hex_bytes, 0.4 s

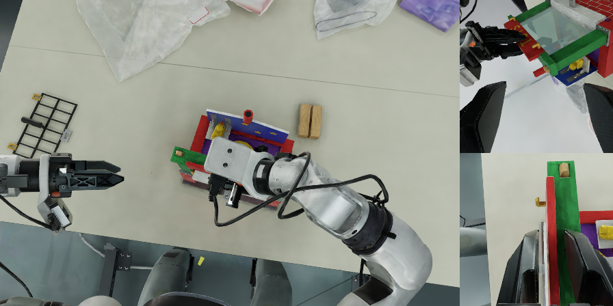R -22 634 127, -69 69 21, 29 0 96, 19. L -180 616 120, 94 33 8, -33 86 39, 59. Camera 837, 0 97 24, 100 0 0

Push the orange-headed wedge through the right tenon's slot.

8007FC7298057FC807C4082C8CB7746D57796E4927
